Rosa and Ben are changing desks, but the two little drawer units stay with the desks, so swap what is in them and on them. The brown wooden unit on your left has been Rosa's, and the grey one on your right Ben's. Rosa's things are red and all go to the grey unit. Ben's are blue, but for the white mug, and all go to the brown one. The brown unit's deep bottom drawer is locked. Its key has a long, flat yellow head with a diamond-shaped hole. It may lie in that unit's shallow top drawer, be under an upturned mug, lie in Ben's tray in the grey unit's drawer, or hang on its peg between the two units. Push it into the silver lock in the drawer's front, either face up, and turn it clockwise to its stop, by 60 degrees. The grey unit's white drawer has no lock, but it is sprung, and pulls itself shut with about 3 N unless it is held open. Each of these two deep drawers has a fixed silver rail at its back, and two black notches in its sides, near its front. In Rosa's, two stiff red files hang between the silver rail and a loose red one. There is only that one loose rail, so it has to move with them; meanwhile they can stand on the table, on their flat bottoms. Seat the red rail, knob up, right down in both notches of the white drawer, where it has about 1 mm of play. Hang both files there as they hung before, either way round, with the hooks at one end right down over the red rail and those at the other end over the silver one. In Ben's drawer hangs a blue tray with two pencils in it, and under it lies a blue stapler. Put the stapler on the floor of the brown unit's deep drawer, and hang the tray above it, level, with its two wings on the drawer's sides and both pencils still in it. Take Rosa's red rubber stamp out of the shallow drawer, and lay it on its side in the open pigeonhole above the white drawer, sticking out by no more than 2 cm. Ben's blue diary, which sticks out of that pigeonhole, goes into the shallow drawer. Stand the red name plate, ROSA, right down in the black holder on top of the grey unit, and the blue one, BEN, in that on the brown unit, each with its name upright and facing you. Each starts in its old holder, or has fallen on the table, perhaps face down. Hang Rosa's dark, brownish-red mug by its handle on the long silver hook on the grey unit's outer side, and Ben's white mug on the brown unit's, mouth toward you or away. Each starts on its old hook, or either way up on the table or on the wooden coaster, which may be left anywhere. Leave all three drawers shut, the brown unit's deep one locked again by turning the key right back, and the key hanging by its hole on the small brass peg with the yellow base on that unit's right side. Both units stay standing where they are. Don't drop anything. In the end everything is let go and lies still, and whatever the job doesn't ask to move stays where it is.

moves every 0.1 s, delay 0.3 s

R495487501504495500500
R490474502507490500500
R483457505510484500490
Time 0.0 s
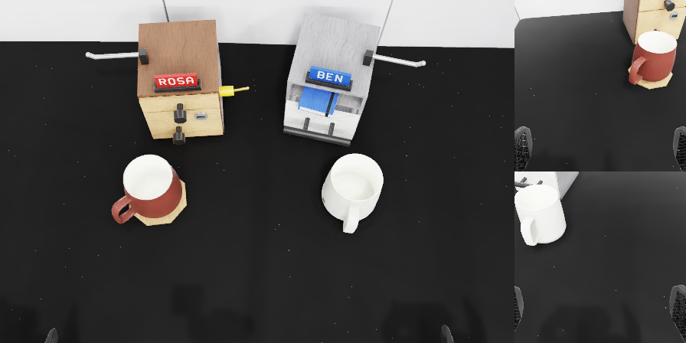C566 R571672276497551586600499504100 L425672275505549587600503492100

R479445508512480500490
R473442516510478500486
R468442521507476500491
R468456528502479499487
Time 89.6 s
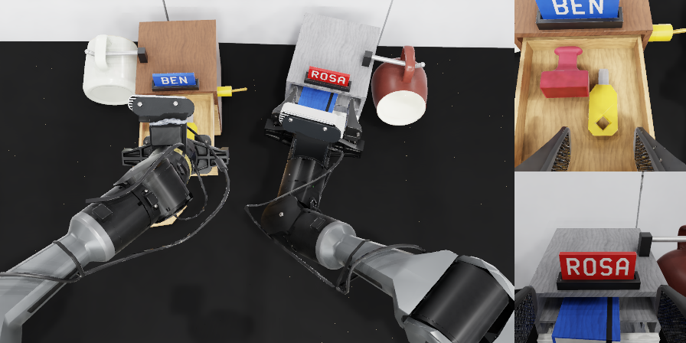C566 R526678362524516596597502476080 L472685346502577564600497499043

L501499502
hold
hold
hold
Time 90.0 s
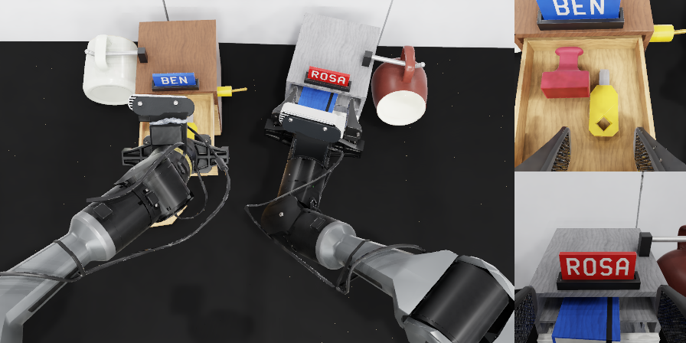C566 R526678362524516596597502476080 L472685346502577564600498500043

hold
hold
L500507505501501500500
L499512510
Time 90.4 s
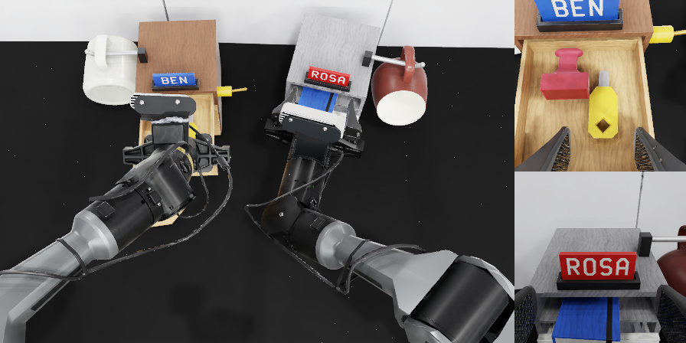C566 R526678362524516596597502476080 L472685346501577564600499500043

L499512510501502500500
L499514510
L499513509
L499512509
L499509506
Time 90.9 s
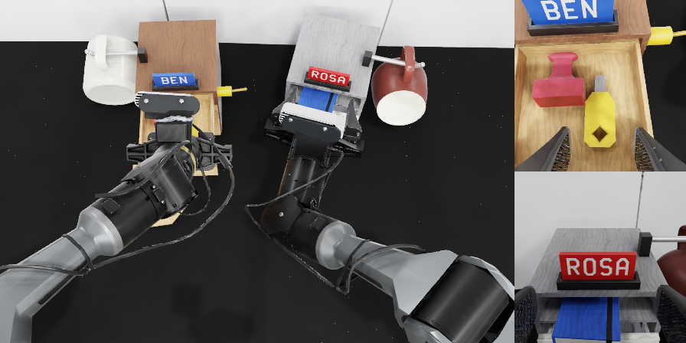C566 R526678362524516596597502476080 L473687348502576564600500498043

L499507505
L499507506
L499508507
L499506506
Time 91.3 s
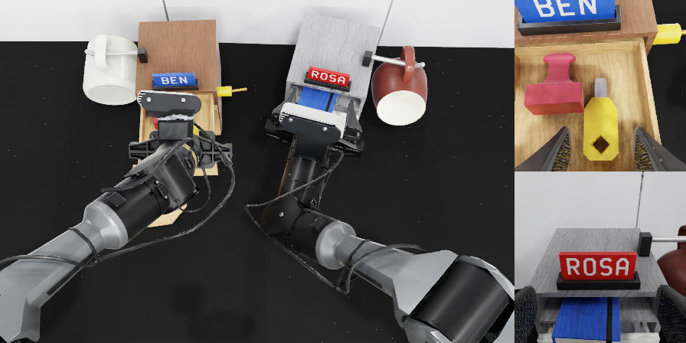C566 R526678362524516596597502476080 L473690351502577564600500497043

L500505505
L500504505
L500503504
L500501504
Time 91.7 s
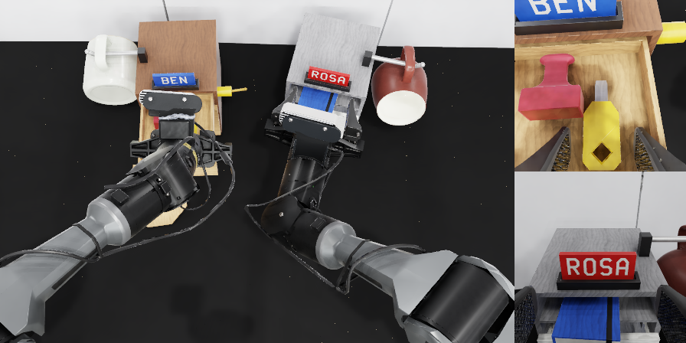C566 R526678362524516596597502476080 L472692352501577564600501497043

L500500503
L500500503
L499500502
L499500502
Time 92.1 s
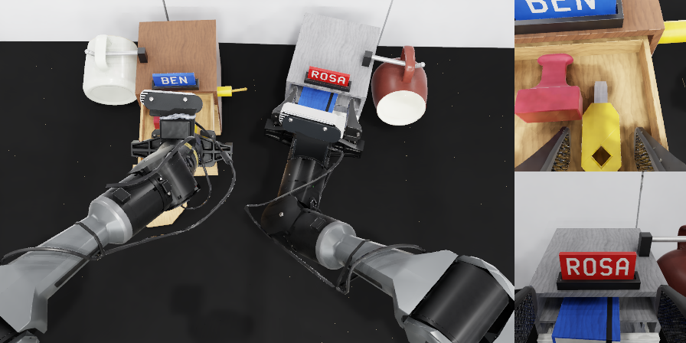C566 R526678362524516596597502476080 L473693353501577564600501497043

L500500502500500499495
L500501501500500499495
L500501500500500500490
L500500499500500500490
L500501499500500500490
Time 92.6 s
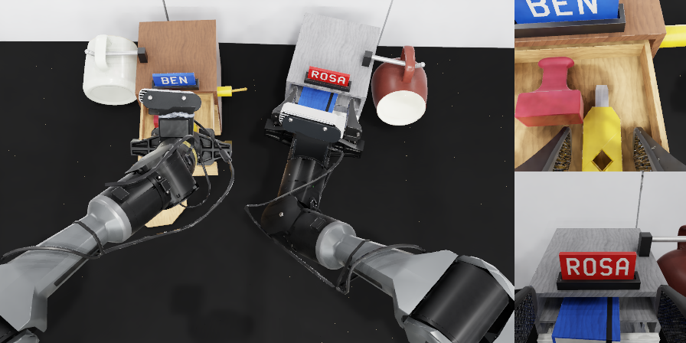C566 R526678362524516596597502476080 L472693353502576564600500497041

L500501499500500500490
L500501499500500500490
L499501499500500500490
L499501499500500500495
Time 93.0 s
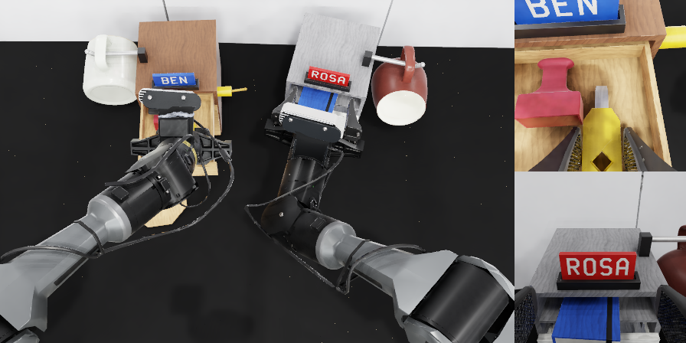C566 R526678362524516596597502476080 L472693353502576565600499497027

L499501499500500500495
L499500499500500500495
L499501499499500500505
hold
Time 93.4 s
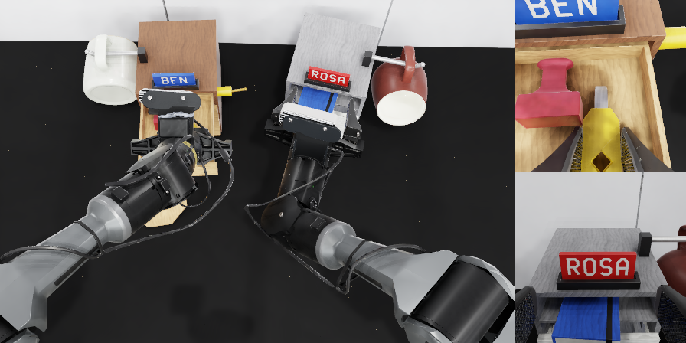C566 R526678362524516596597502476080 L473693354502576565600499497025

hold
R508498494497495501500 L501488499
R516495487495491502500 L502477500
R521495479492485504500 L502467489
R524495475491483505500 L502461479501498499500
R518498478493485504500 L502467479
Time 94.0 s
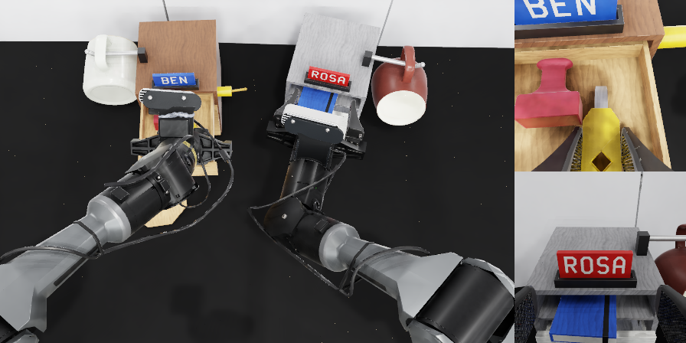C566 R527678361522518596597502478080 L473693353503577564600499497025

R517499477493486504500 L509475473501497499500
R519501475492486503500 L513481468500496499500
R522501472491485503500 L516483461500495499500
R514501481493489502500 L510487473501496500500
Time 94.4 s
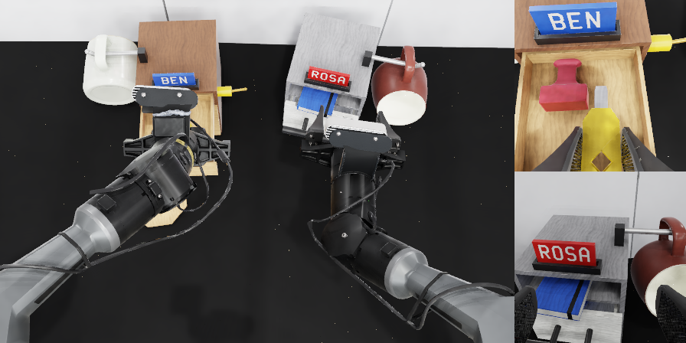C566 R536675353506527596600505492080 L472683348501577564600500498025

R514502479493489501500 L513492476501496500500
R518503475492489500500 L519495475501496501500
R524503469491487499500 L526496470501496501500
R517503476493489499500 L521496478501496500500
